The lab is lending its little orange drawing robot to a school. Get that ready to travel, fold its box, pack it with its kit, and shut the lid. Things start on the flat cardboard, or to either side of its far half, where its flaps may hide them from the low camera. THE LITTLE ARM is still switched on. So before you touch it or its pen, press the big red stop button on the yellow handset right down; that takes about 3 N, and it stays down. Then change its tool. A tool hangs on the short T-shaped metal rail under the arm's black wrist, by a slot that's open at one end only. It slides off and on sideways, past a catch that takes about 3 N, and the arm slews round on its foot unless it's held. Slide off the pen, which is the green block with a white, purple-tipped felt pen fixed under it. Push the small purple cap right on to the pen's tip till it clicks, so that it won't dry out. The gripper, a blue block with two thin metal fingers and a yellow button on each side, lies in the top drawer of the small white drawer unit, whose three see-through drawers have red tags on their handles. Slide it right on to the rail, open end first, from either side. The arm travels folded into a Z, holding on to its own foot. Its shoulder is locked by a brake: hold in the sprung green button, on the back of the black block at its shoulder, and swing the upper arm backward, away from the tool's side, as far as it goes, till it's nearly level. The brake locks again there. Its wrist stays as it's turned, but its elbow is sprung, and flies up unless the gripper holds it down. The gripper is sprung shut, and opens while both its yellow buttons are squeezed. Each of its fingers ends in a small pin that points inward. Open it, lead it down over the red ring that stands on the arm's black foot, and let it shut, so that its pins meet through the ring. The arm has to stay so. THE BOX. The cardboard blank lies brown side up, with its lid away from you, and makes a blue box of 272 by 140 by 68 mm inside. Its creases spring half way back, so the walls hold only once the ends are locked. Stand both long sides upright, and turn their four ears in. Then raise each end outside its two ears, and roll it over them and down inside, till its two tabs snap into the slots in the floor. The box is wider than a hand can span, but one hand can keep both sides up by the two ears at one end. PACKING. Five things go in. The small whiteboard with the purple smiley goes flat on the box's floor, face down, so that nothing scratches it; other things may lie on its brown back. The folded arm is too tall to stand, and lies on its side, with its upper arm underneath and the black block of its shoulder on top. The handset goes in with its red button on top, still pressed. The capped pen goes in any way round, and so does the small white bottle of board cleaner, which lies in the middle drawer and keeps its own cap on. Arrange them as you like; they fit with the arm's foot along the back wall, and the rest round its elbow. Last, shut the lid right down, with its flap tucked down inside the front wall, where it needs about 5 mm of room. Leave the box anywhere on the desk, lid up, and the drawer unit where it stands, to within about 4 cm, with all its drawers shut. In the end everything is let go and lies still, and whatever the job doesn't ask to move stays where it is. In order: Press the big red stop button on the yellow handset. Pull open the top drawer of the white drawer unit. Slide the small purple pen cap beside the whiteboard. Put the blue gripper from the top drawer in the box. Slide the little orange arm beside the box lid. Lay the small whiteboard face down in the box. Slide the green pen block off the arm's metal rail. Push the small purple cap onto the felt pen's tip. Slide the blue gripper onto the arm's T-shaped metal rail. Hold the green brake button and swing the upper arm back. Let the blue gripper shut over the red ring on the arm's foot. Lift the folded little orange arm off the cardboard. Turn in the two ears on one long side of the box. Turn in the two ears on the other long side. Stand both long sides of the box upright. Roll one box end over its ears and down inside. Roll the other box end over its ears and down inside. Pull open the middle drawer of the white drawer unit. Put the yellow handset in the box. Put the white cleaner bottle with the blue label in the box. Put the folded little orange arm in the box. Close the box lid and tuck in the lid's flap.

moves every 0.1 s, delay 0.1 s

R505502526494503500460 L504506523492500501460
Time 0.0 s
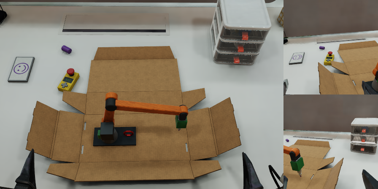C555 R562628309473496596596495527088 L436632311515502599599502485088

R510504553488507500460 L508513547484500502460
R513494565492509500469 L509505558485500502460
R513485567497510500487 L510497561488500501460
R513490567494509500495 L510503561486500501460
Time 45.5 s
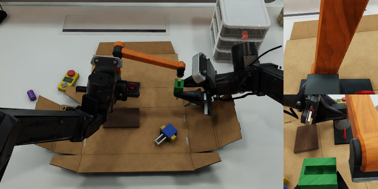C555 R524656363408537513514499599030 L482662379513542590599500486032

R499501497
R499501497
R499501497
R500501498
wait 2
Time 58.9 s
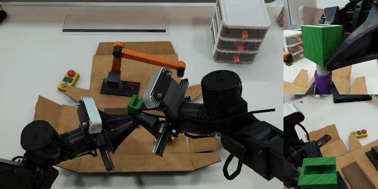C555 R497624328414535537539500592030 L500631326593490536536499407020

R500496501 L500502500499500501516
R500489505505501502490 L500508500497500502500
R500489505505501502490 L500508500497501502500
R500490505505501502490 L500507500497501501500
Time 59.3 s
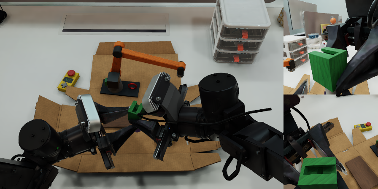C555 R497627326414538535539503592030 L499629326592488536537502407039

R500491504504501502490 L501507499497501501500
R500492502503500502490 L489508495497500502500
R500494501 L476510491497500502500
R500496501 L463506492
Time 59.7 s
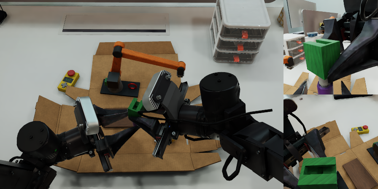C555 R497625327414536537540501592030 L497630325593489536536501407039

R499497500 L458503494
R502506499484507503490 L452501497500501501500
R504514498467515506490 L449501498499501502500
R506522500456521507490 L448501499499501502500
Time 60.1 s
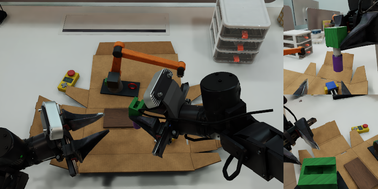C555 R497626327415537537544511589030 L479631324592490537537501407039

R507525502454524507490 L448503498498502502500
R508526505454526507490 L469502497498502502500
R508527507454527506490 L491503497
R508526509455529506490 L500503498
